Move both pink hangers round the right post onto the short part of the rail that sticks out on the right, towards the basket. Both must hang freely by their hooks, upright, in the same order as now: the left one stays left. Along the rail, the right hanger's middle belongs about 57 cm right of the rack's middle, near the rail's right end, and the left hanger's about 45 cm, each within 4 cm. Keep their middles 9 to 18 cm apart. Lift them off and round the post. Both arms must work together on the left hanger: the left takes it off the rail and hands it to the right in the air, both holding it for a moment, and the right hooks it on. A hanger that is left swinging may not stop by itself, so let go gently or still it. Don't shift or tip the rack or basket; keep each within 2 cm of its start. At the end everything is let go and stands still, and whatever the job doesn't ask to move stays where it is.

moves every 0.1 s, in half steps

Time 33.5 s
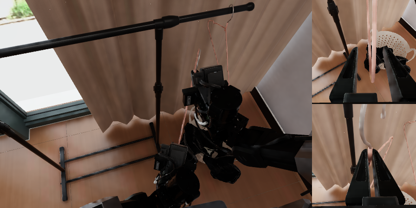C560 R526616342479514597597497522005 L517657303524539589597499474032

R514498554 L482478454500500500506
R515502568 L473474442
R514504552 L478478457
R510510553 L463484468
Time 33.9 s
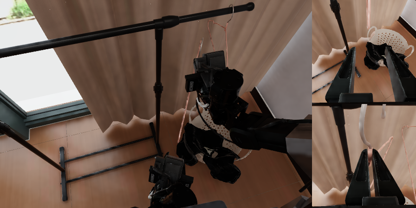C560 R528616354479514597598497522005 L513653294525540588596499473038

R508510565 L445490469
R511508569 L439492470
R509516571 L438486472
R504518574 L434488471
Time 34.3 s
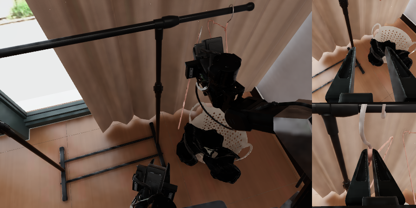C560 R529616366479514597597497522005 L502653288524540588597499474038

R505516570 L440492474
R507516567 L449492478
R509512561 L460494484
R510508555 L468494488
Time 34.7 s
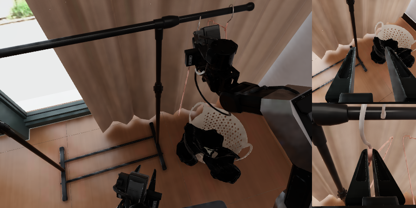C560 R530618378479514597598497522005 L493652284524540588597499474038

R508506544 L473496491
R505504525 L483496495
R504502521 L490498498
R504500521 L496498501
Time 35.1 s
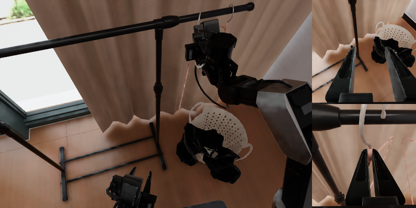C560 R531619384479515597598497522005 L490651283524540588597499474038

R506498522
R507500518
R505500517
R505498517
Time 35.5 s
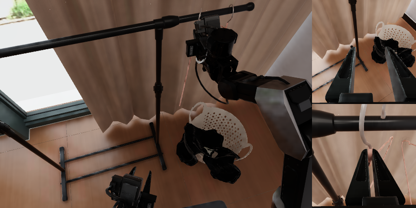C560 R532618387479514597598497522005 L490651283524540589597499474038

R505498517
R506500513
R505500507
hold
